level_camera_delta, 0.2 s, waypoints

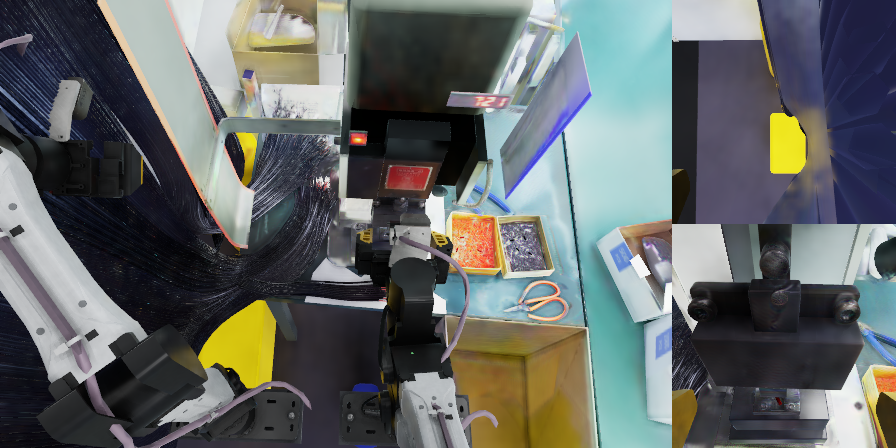R 104 721 299, 4 39 92, 100 -1 -4, 93. L -314 513 308, 2 88 48, 100 1 -5, 94. Camera 898, 0 91 41, 100 0 0

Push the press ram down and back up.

R500494502502500501501 L500500500
